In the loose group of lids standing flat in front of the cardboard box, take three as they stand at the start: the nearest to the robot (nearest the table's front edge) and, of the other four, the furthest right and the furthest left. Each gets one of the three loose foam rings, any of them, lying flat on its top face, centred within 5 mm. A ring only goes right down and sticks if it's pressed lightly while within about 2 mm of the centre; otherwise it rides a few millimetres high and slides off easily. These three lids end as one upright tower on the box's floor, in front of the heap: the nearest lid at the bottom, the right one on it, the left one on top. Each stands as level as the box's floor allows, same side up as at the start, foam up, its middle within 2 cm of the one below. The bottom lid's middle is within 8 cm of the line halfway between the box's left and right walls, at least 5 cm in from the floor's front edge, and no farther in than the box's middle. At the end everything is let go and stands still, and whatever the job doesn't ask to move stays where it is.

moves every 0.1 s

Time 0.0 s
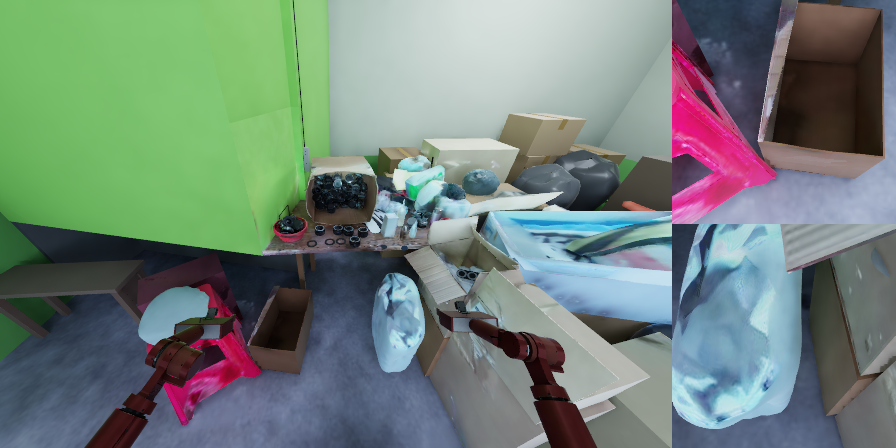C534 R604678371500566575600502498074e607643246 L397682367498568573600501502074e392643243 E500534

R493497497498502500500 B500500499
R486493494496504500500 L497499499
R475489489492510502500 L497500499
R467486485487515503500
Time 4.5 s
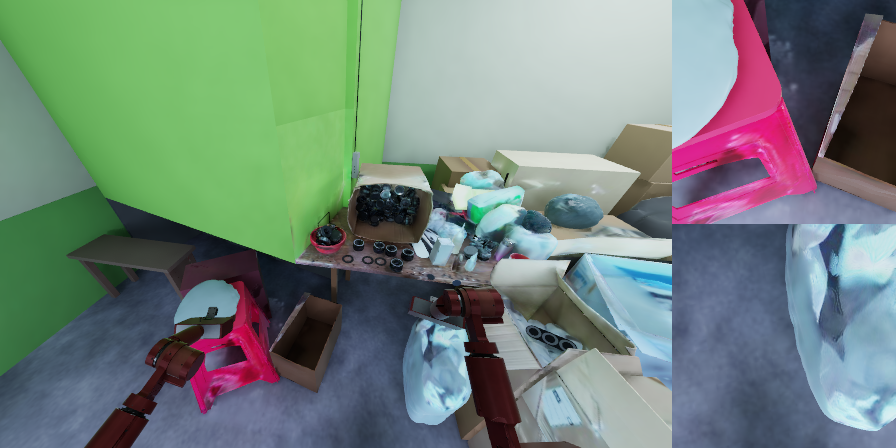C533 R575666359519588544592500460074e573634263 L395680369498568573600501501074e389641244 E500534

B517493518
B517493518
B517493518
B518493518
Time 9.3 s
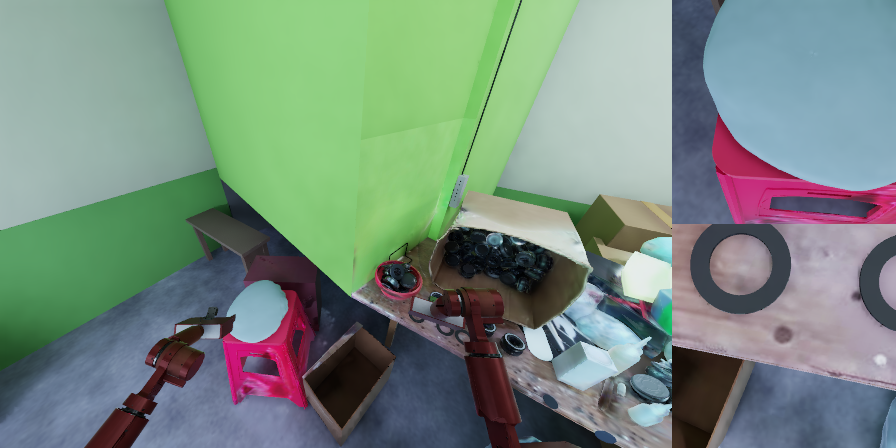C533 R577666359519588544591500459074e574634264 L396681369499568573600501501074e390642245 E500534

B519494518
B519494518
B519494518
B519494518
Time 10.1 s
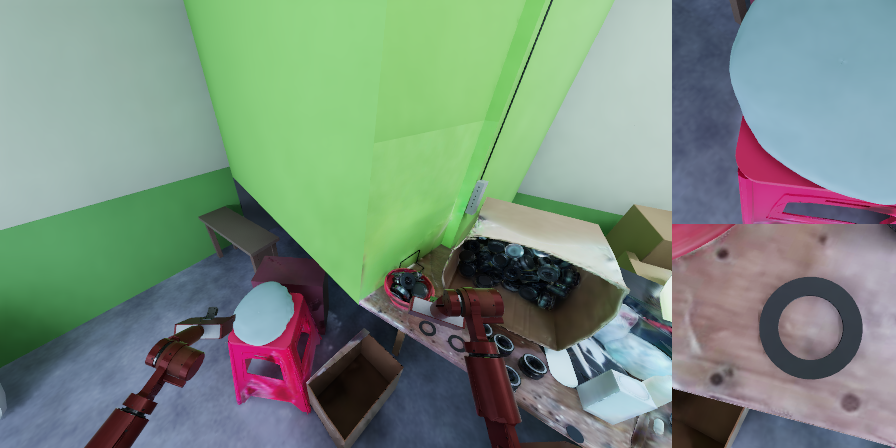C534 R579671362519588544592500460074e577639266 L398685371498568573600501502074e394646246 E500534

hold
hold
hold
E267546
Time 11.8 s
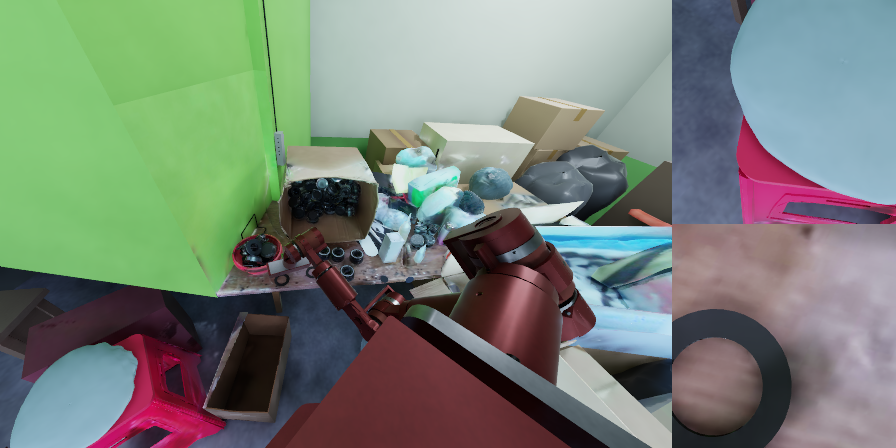C541 R464677375481587544592500540074e535634305 L332679243445568549567501574074e420640155 E454543

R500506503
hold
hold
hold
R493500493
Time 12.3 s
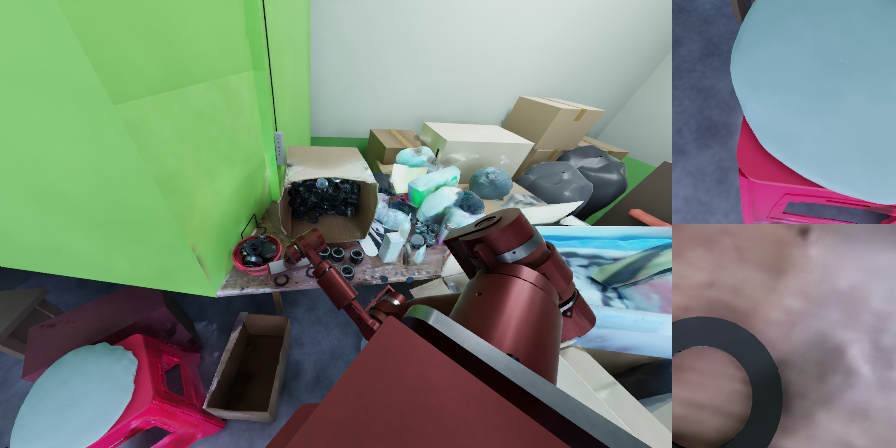C541 R464678376481588544592500540074e535634305 L332679243445568549567501574074e420640155 E454543

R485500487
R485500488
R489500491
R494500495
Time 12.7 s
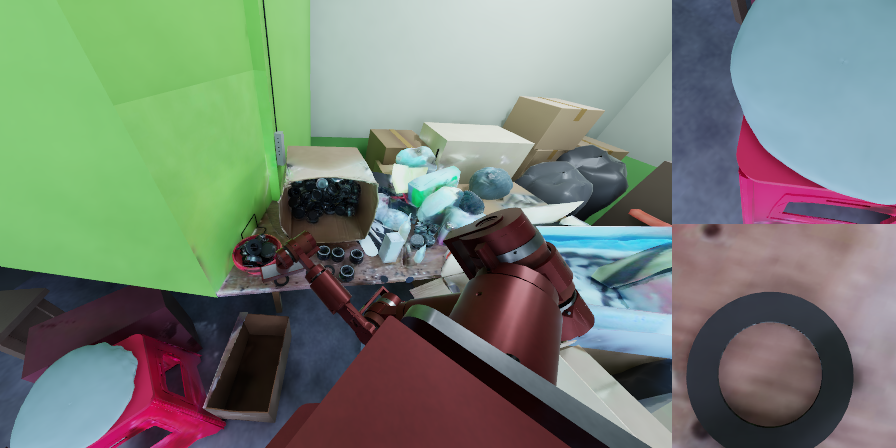C541 R459678371481588544592500539074e532633303 L332679243445568549567501574074e420640155 E454543

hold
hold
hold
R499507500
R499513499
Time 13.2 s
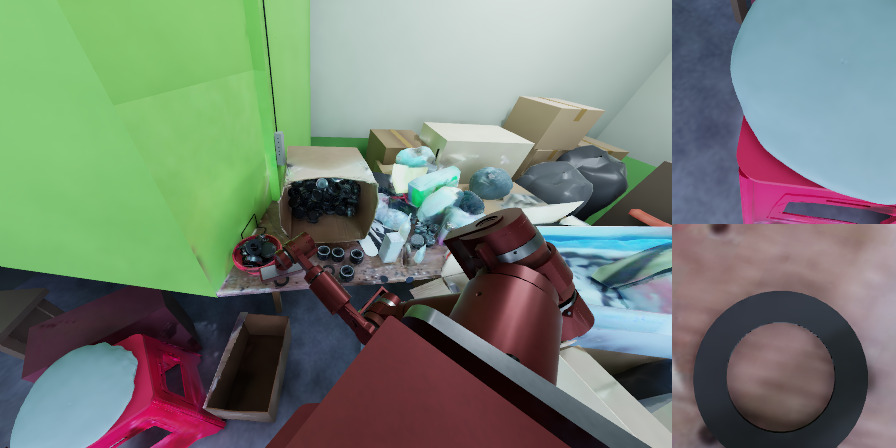C541 R458680371480587544592501539074e532633302 L332679243445568549567501574074e420640155 E454543

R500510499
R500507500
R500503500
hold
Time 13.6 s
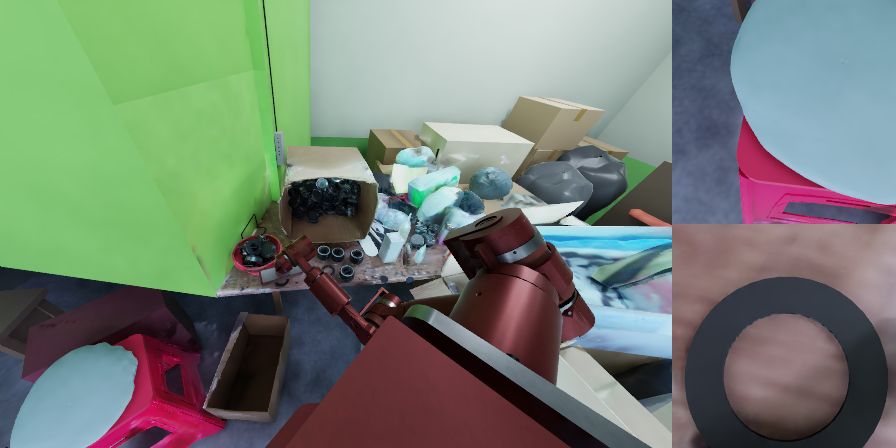C541 R458682371480588544592501540074e532633302 L332679243445568549567501574074e420640155 E454543

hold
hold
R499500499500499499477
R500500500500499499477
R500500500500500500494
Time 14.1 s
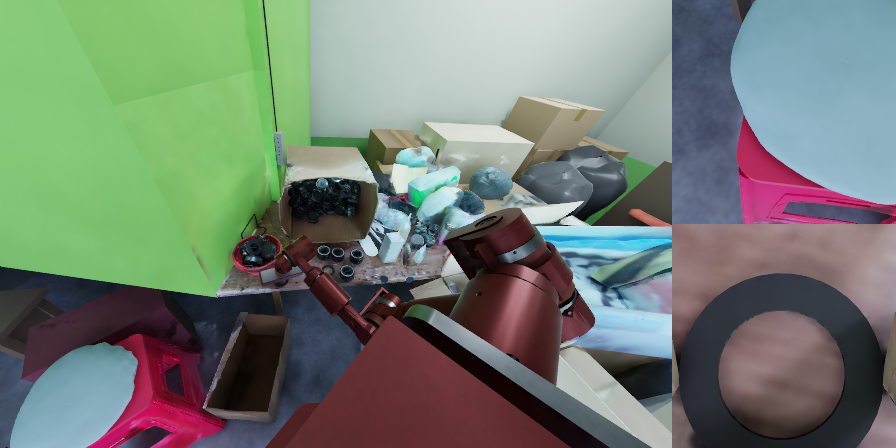C541 R458682371481588544592500540057e532633302 L332679243445568549567501574074e420640155 E454543

R500500500500500500495
R500500500500500500495
R499500499500500500495
R500491500500500500505
R500481501
R501466500
R502455500
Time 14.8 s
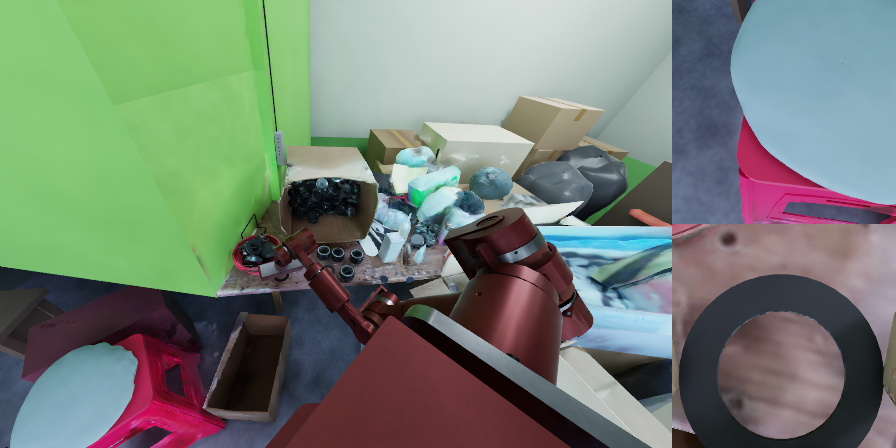C541 R459672371481588544592500540057e531632303 L332679243445568549567501574074e420640154 E454543

R514460502
R526468503e510504511
R543483505e526511509
R556494507
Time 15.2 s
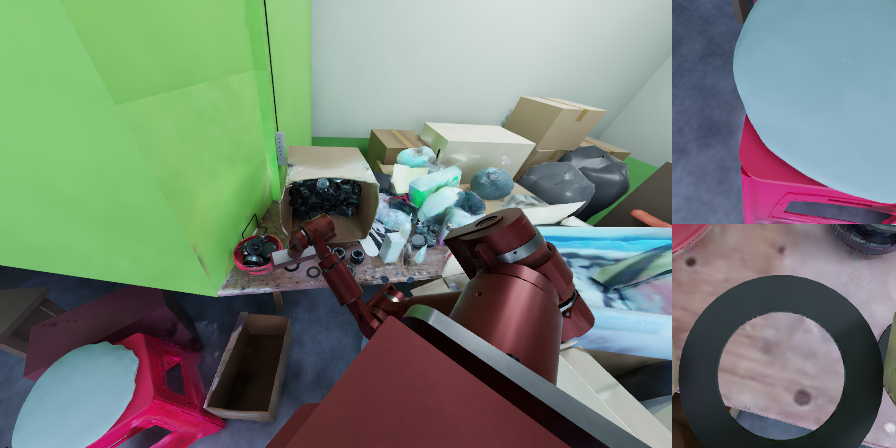C541 R472660372480588544591500540057e537634306 L332679243445568549567501574074e420640154 E454543

R561499507
R561499507
R561499506
R561499506
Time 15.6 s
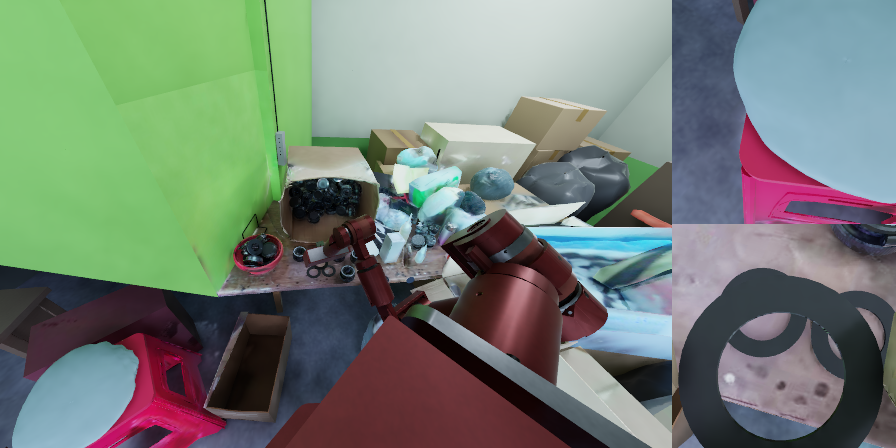C541 R499659376480588544592500540057e555639306 L332679243445568549567501574074e420640154 E454543

R558499506
R554499506
R542506505
R531512504
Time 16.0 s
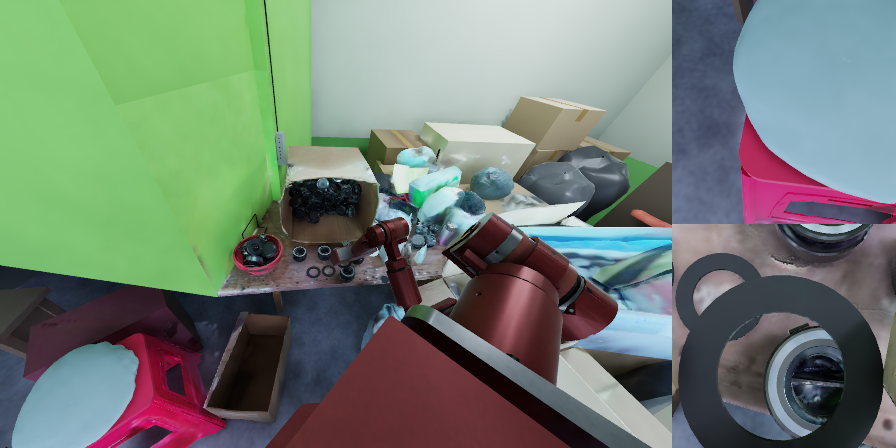C541 R519660379481588544592500540057e570641305 L332679243445568549567501574074e420640154 E454543

R517512502
R506511500
R501506499
hold
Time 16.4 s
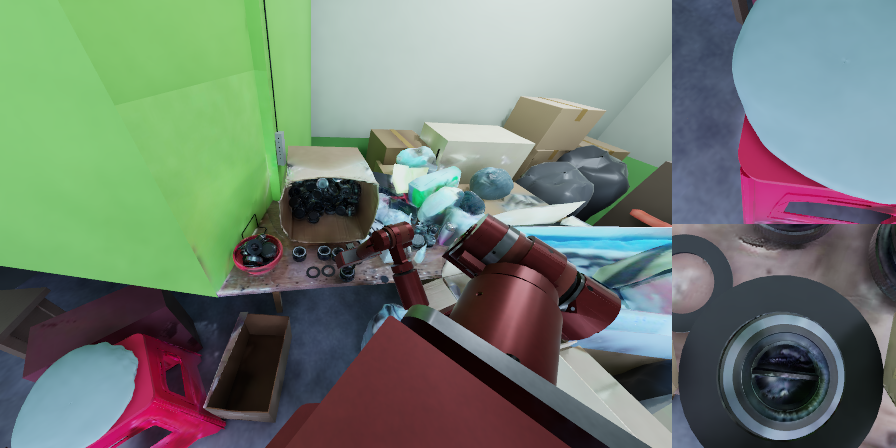C541 R522663379481588544592500540057e575641303 L332679243445568549567501574074e420640154 E454543

Re504499503
Re504499503
hold
hold
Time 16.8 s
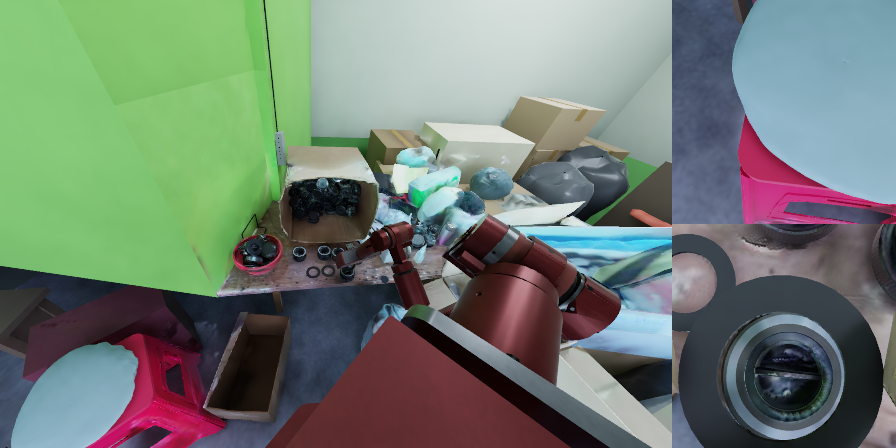C541 R522663379481588544592500540057e576641303 L332679243445568549567501574074e420640154 E454543

hold
R501508499
R503516499
R503515499
R501512499
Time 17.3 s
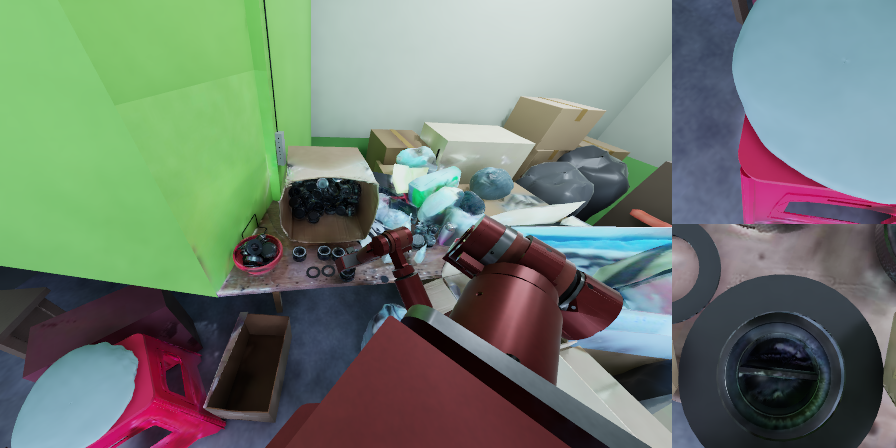C541 R523669379481587544592500540057e578641300 L332679243445568549567501574074e420640154 E454543

R500508499
R500504499
hold
hold
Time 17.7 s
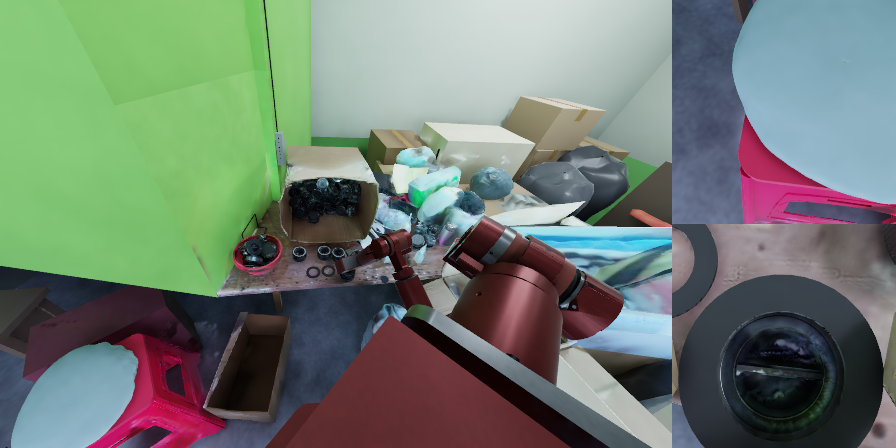C541 R523670379481588544592500540057e578641299 L332679243445568549567501574074e420640154 E454543

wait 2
R500501500
hold
R500502500
R500503500
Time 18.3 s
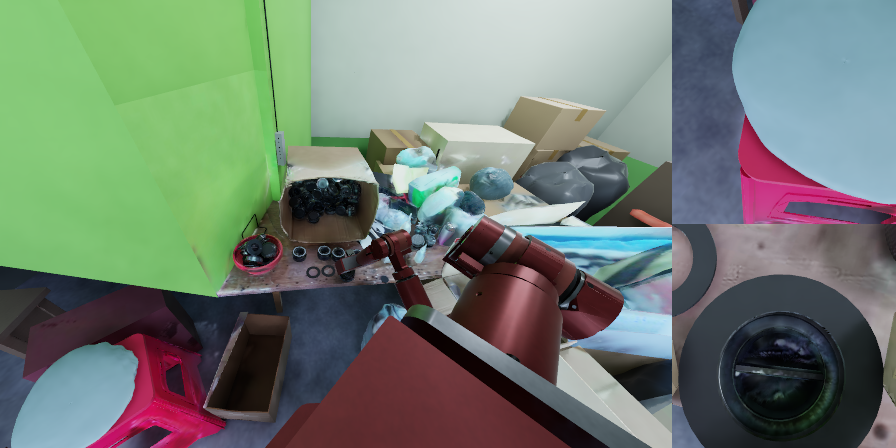C541 R523671379481588544592500540057e579641299 L332679243445568549567501574074e420640154 E454543

R500503500
R500503500
R500503500
R500502500
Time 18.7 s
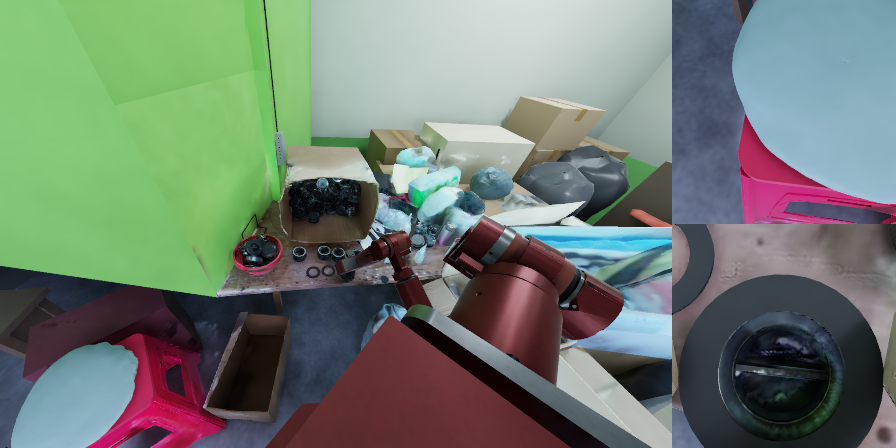C541 R523672379481588544592500540057e579641298 L332679243445568549567501574074e420640154 E454543

R500502500
R500503500
R500503500
R500500500
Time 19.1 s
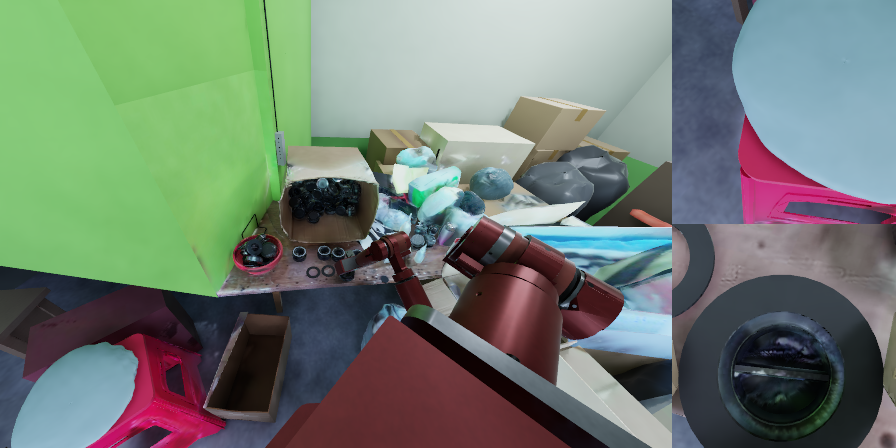C541 R523673379480587545592500540057e579641298 L332679243445568549567501574074e420640154 E454543

R500500500
R500500500
R500499500
hold
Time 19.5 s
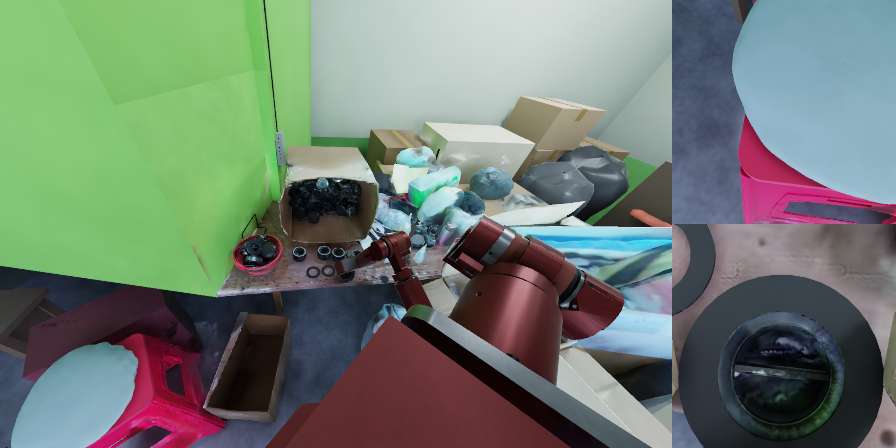C541 R523673379481587545592500540057e579641298 L332679243445568549567501574074e420640154 E454543

hold
hold
R500499500500500500517
R500497500500500500517
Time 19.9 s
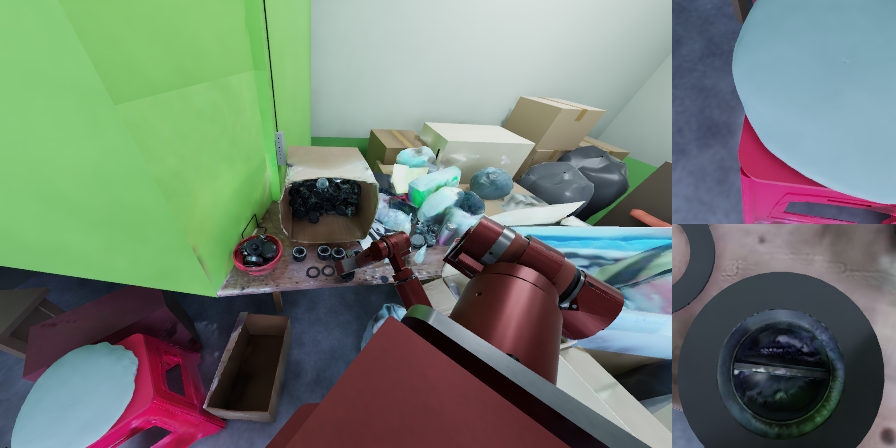C541 R523673379481588544592500540071e580641297 L332679243445568549567501574074e420640154 E454543

R500502501505500502500
R500508501510500504500
R501512499513500505500
R500512500516500506500
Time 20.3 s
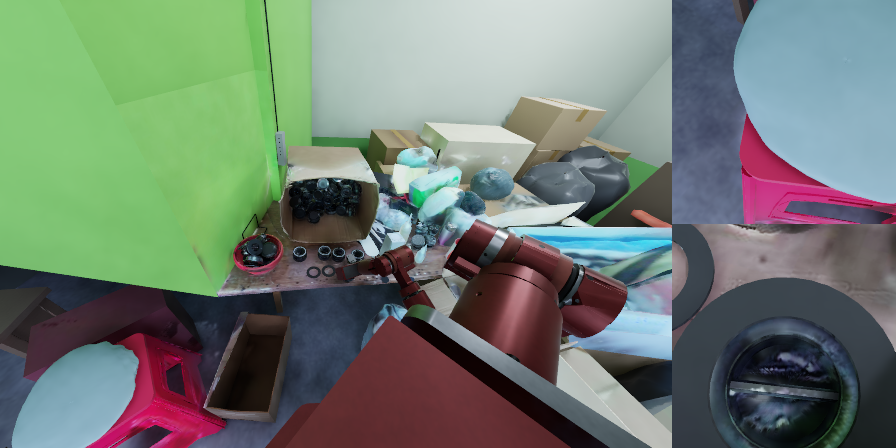C541 R522675380475577558592500540073e586640287 L332679243445568549567501574074e420640154 E454543

R500509499511500505500
R501507498506500503500
R501504500503500501500
hold
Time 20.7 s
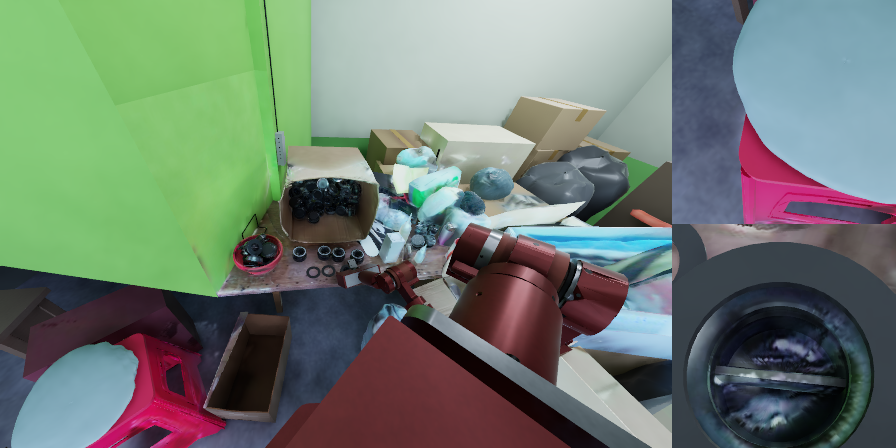C541 R523678379472571565592500540073e591638280 L332679243445568549567501574074e420640154 E454543

hold
hold
R500499500500500500477
R500499500500500500477
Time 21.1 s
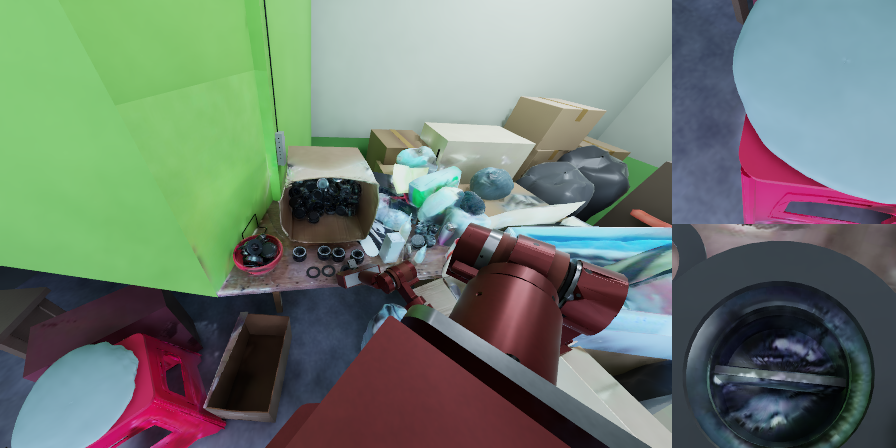C541 R523678379472571565592500540060e591638280 L332679243445568549567501574074e420640154 E454543

R500500500500500500492
R500500500500500500492
R500499500500500500492
R500489500
R500479500
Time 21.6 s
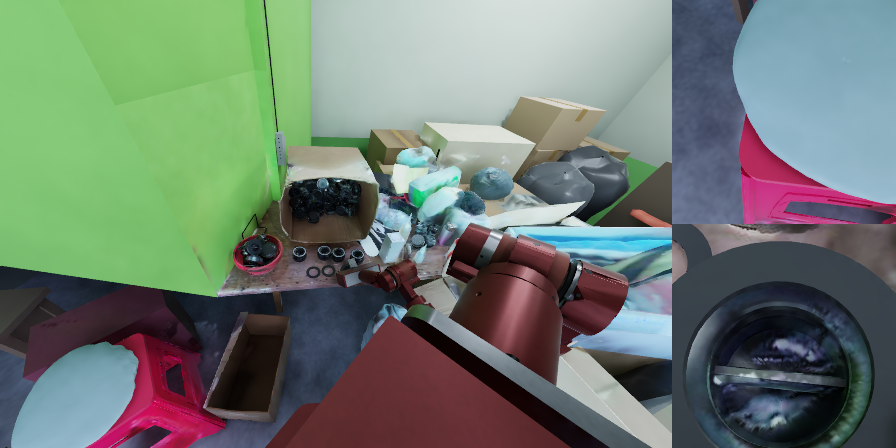C541 R523675379472572564592500540060e590638281 L332679243445568549567501574074e420640154 E454543

R499467502
R499458504
R496469520
R494482535
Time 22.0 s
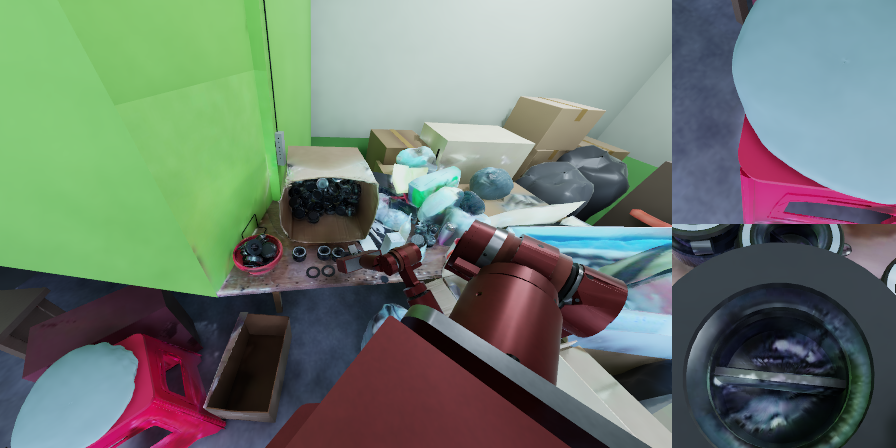C541 R521662385472571564592500540060e585640291 L332679243445568549567501574074e420640154 E454543

R491493549498500500490
R489500560496500499490
R488500563496500499490
R488500564497500499490
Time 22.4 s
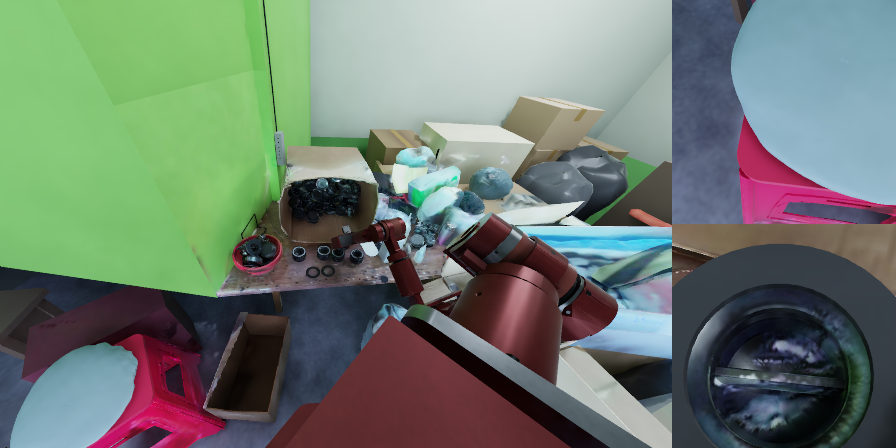C541 R516662410473576560592501540059e574638314 L332679243445568549567501574074e420640154 E453543

R488501564497500499490
R488501564496500500490
R489503558
R490505552499500500490
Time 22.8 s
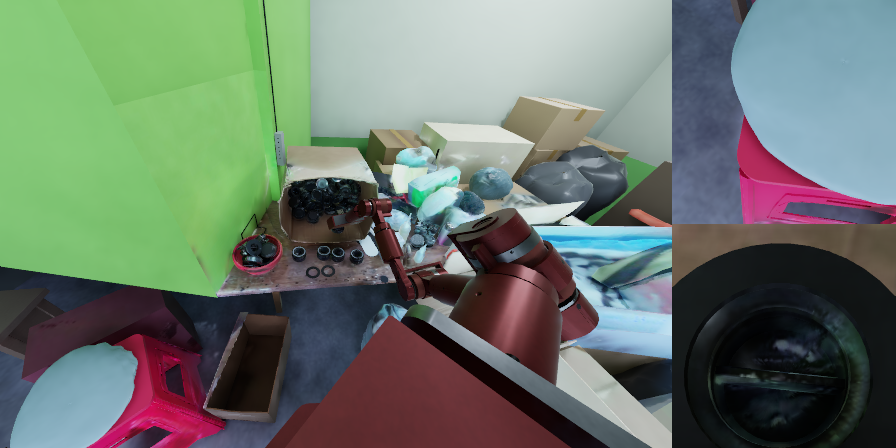C541 R511665436474578556592502540059e563631334 L332679243445568549567501574074e420640154 E453543

R493515534
R496525519
R498522507
R499513501
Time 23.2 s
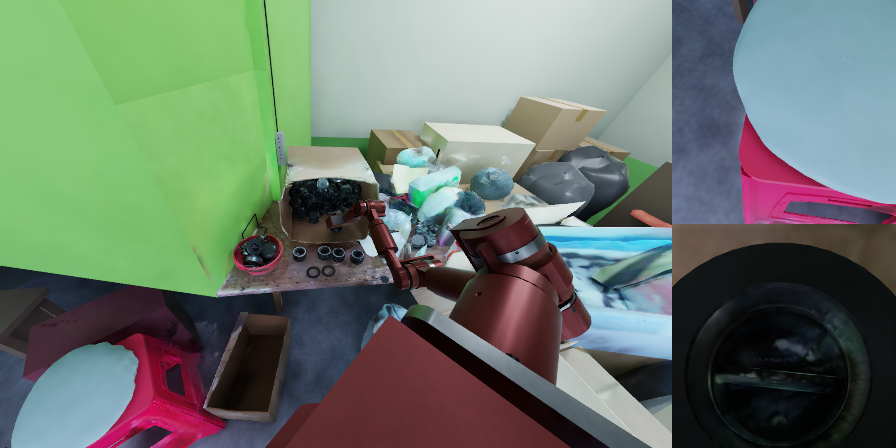C541 R510673444474579556592502540059e560627339 L332679243445568549567501574074e420640154 E453543

R500507500
hold
hold
hold
R500500501
